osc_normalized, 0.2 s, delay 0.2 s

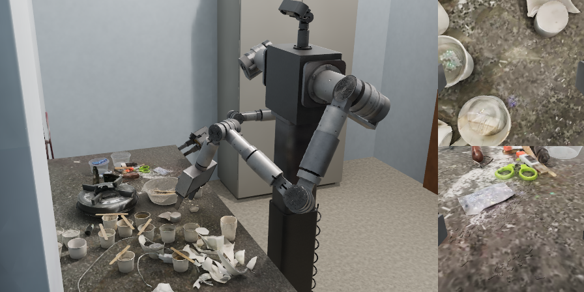R 359 -413 73, 91 2 -42, 0 -100 -3, 80. L 528 183 121, 28 -33 -90, -77 -64 -1, 78. Camera 945 1676 887, -32 -88 -34, -94 34 0

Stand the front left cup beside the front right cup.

[0.000, 0.000, 0.000, 0.000, 0.000, 0.000, -1.00, -0.007, 0.030, -0.052, -0.002, 0.003, -0.005, -0.96]
